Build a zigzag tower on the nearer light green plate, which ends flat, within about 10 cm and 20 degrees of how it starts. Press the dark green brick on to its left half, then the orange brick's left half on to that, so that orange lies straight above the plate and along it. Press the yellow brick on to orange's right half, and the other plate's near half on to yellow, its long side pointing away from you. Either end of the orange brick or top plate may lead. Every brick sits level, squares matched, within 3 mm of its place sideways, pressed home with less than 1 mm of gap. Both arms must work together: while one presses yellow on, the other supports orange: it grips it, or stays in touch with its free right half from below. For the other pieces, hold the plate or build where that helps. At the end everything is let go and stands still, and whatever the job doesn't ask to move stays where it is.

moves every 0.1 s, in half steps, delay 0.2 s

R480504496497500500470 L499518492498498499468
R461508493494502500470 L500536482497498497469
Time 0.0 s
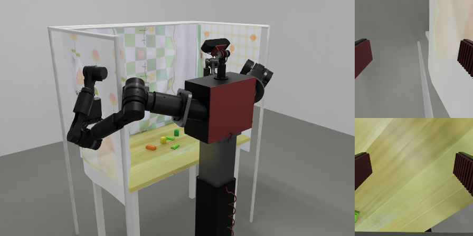C520 R549686776501600499600499497086e562655729 L390670620500600502577499563087e385643570

R422518487484504500478 L501572459491494495478e500510411
R391528481475506502500 L499602442490492494500e507516383
R376538474468506504505e431430494 L501616428487492494505
R370540474465508504500e441422511 L508620423487492494500
R376544476466508506500 L518618426490494494500
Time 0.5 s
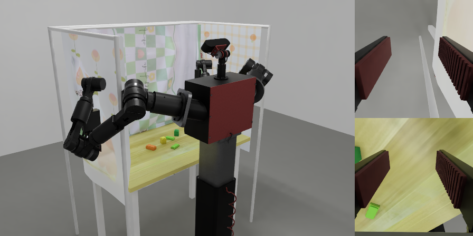C520 R527692773499599483600500492054e553645728 L390689610504600496574500567054e388647553

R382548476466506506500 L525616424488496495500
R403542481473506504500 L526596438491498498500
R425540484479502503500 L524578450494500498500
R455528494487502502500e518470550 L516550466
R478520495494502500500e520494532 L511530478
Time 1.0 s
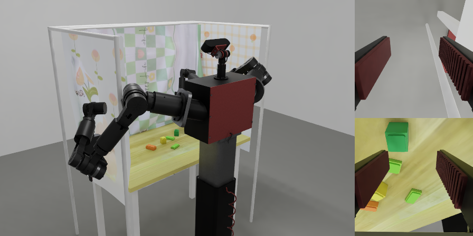C520 R499705768495591459599500486054e545629735 L395716595507599489573502569054e398653533

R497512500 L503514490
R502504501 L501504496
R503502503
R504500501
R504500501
